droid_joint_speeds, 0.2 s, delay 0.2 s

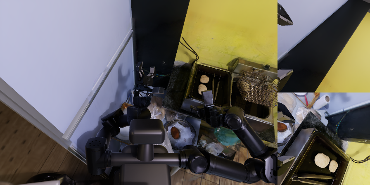R joints 54 -74 -84 -139 -142 64 -57, 335 -338 494, 70 5 -72, 17 -98 9, 78. L joints -47 2 -58 -130 -64 71 -14, 471 -14 729, 86 -14 49, 28 -68 -67, 96. Camera -170 27 1415, 55 0 -84, 1 -100 0

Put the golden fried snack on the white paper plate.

[-0.01, 0.29, 0.37, -0.24, 0.58, -0.14, 0.34, 0.27, 0.00, 0.00, 0.00, 0.00, 0.00, 0.00, 0.00, 0.10]
